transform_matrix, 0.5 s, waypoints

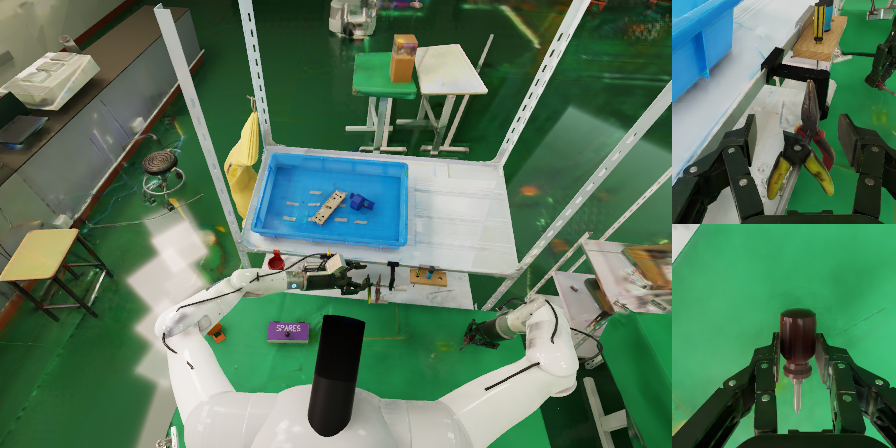R 406 -511 49, 24 11 -97, -66 -71 -24, 28. L 511 -108 276, 31 -90 -31, -95 -30 -5, 65. Camera -117 1 1281, 65 1 -76, 4 -100 3
right matrix: 0.713 -0.660 0.239 0.406 -0.695 -0.711 0.108 -0.511 0.098 -0.243 -0.965 0.049; gripper: 0.028
left matrix: 0.050 -0.951 0.305 0.511 -0.314 -0.305 -0.899 -0.108 0.948 -0.051 -0.314 0.276; gripper: 0.065

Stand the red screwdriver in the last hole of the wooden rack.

right matrix: 0.540 -0.566 0.623 0.382 -0.841 -0.398 0.368 -0.491 0.040 -0.723 -0.690 0.098; gripper: 0.000
left matrix: 0.049 -0.951 0.305 0.511 -0.315 -0.305 -0.899 -0.108 0.948 -0.052 -0.315 0.276; gripper: 0.066
